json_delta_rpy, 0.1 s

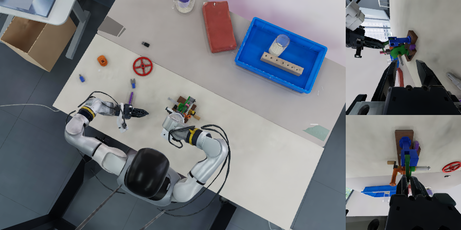R 274 -7 148, 41 -4 -91, 15 99 2, 7. L 221 137 102, 30 -88 -37, -13 35 -93, 40. Camera 49 -72 1468, 16 7 -98, 40 -91 0

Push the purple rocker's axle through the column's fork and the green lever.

{"right": {"grip": 0.00}, "left": {"position": {"x": 1.1, "y": 6.4, "z": -0.7}, "rotation": {"roll": 1.1, "pitch": -3.5, "yaw": -1.9}, "grip": 0.49}}
